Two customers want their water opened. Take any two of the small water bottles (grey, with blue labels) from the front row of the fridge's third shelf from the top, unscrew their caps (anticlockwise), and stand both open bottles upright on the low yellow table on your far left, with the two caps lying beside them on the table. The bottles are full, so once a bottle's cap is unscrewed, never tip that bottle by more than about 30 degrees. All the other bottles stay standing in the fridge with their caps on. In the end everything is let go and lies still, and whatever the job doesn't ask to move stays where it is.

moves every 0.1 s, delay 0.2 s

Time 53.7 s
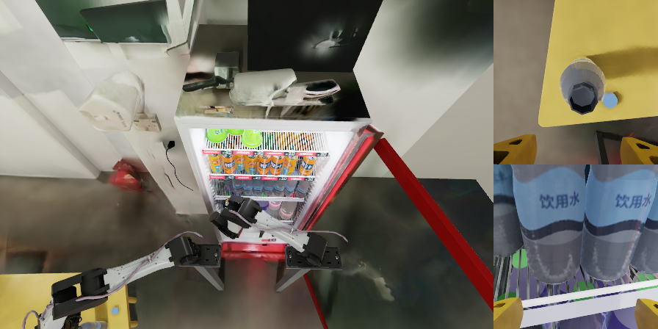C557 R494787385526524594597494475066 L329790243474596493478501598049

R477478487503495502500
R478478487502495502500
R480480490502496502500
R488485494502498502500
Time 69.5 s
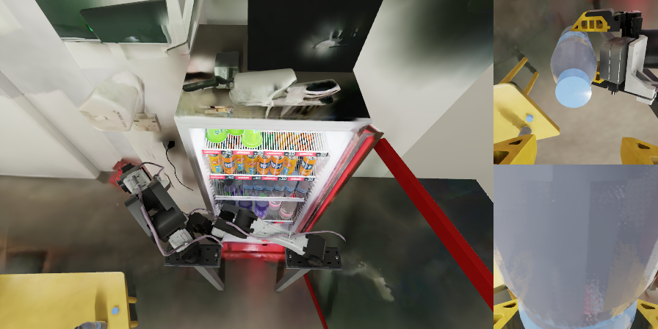C557 R413772348404523518519500598054 L414725347501600498597498475049

R498494501 L498499504
R498495501
R500498500
hold
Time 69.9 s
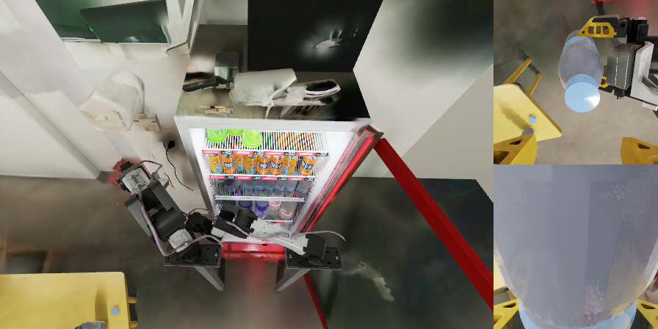C557 R412771348404522519519500598054 L413724348500600500597500477049

R501502500
R501502500
R501502500
R501502500
R501502500
R501502500
R501502500
R501502499
R501502499 L501511500500501500500
R501502499 L501521500
R501502499 L503527498
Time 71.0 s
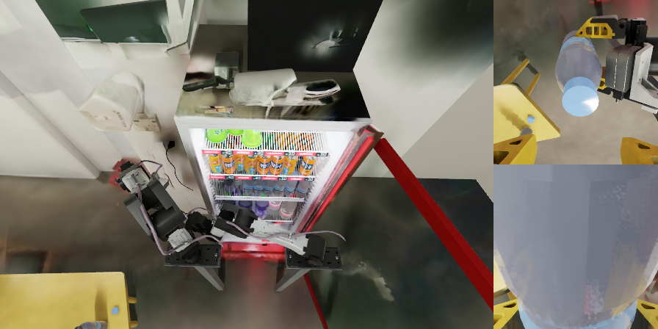C557 R412770348404522519519500598054 L413724349500600500597499477049

R501502499 L508524491496501497500
R501502499 L509521490496501498500
R501502499 L507519492
R501502499 L507520491497501498500
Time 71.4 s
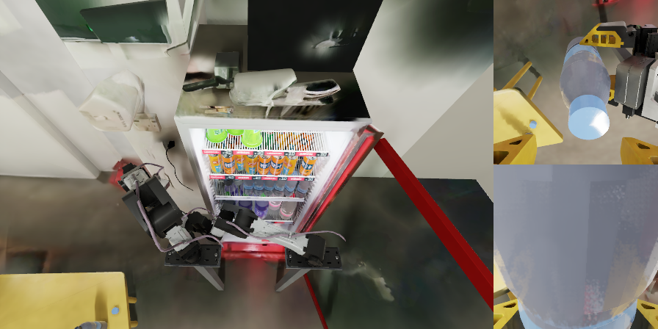C557 R412770348404522519519500598054 L412729350500600501597501476049

R501502500 L507519490497500498500
R501502500 L506517491497500498500
L507516491497500498500
L507516491497500498500
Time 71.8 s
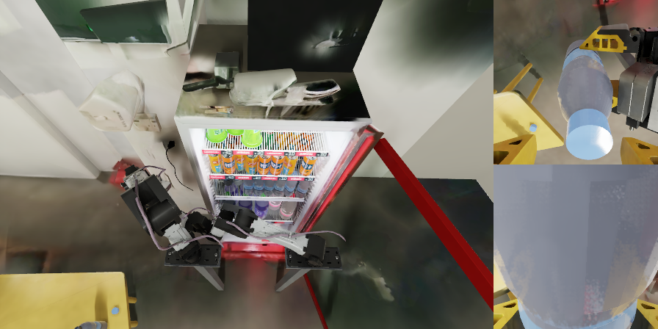C557 R412770348404522519519500598054 L412733351499600501597501476050

L507516490
L507513490
L507510490
L506508491
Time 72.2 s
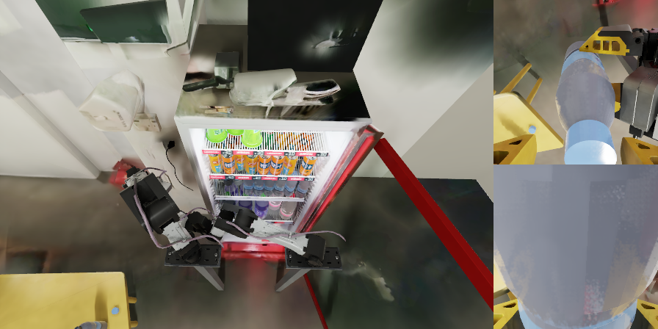C557 R412770348404522519519500598054 L412736351500600500597500476050

L506508491
L506508491
L505506493
L502503496
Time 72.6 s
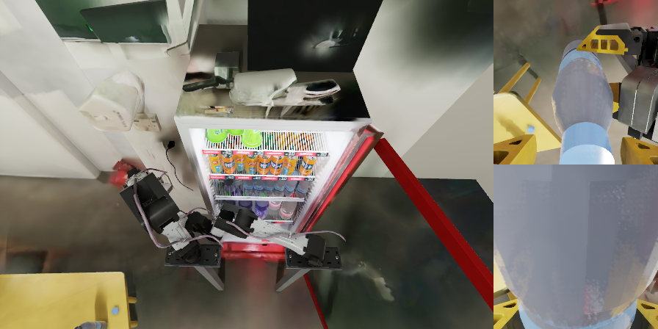C557 R412770348404522519519500598054 L413737350500600500597500476050

L501501498
hold
hold
hold
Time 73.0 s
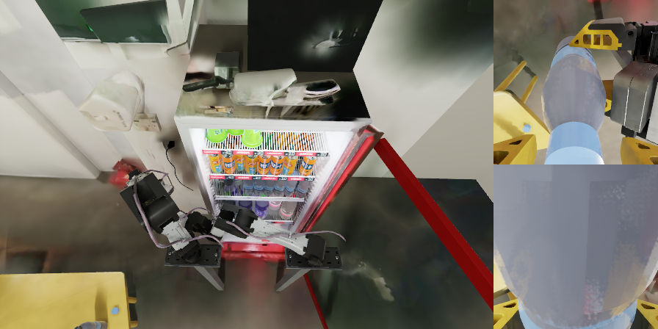C557 R412770348404522519519500598054 L414738348501600498597498476050

hold
L499500500500500501460
L499500500500500501460
L500500499500500500471
L501500499500500500472
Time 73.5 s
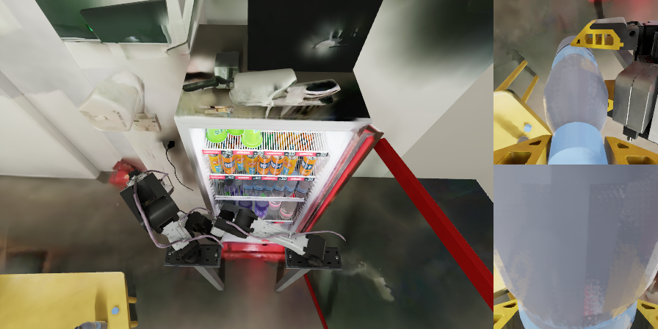C557 R412770348404521519519500598054 L414738349501600498597499476029

L501500499500500500472
L500500499
L500499499
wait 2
L501499500500488500490
L500499500500476500490
L500499500500454500490
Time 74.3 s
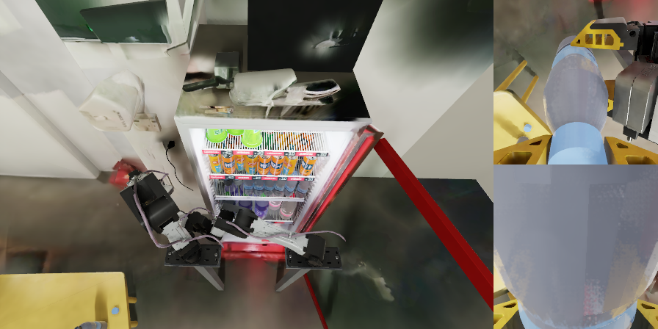C557 R412770348404522519519500598054 L414738348501600498597499476029

L500499501501437501490
L499499501501424501490
L500499500500418500490
L500499500500416500490
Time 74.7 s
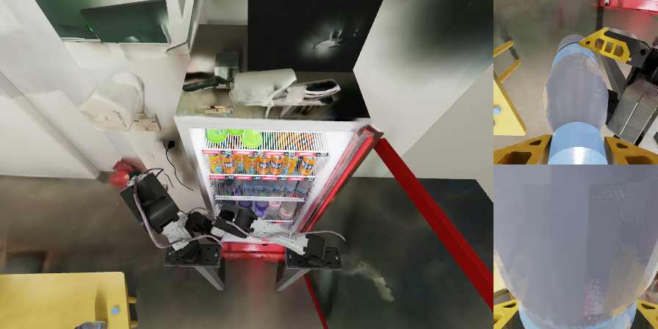C557 R412770348404522518518500598054 L414739348501600499599500516029

L500498501500415500490
L500499501501415500490
L500498502501414500490
L500499501501414500490
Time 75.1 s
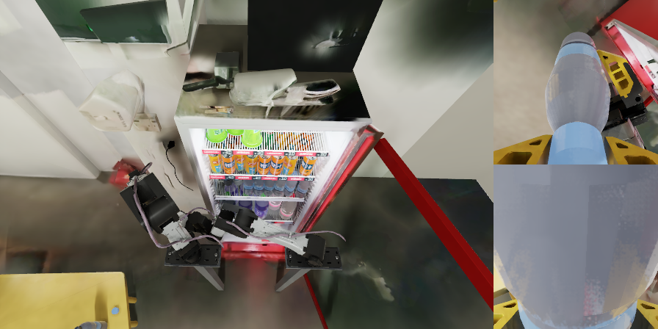C557 R412770348404522518518500598054 L414739348500600498558501582029

R498497500 L500499501500413500490
R498496500 L501500500500413500490
R498495500 L500500501500413500490
R498496500 L500480500500437500490
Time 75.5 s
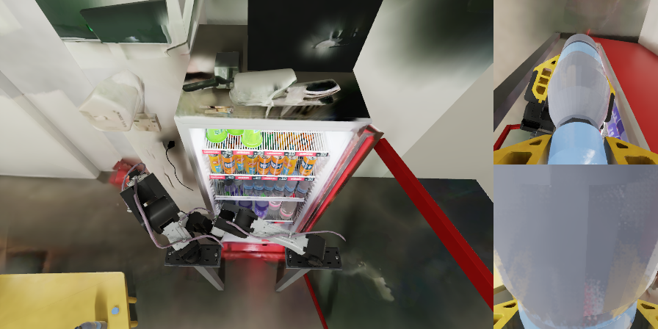C557 R413771348405524518519501598054 L414738349499600499490501600029

R498496499 L500460500500461500490
R498498499 L499464502501480500490
R500506499 L496478505503490501490
R500504500 L493490509503494502490
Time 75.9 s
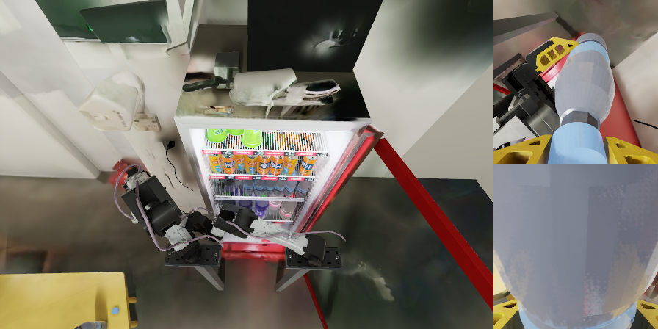C557 R412769348404519518518499598054 L415734348501600497431503572029

L493491509503496502490
L492491509503497503490
L492491509503498503490
L494492507503499502490
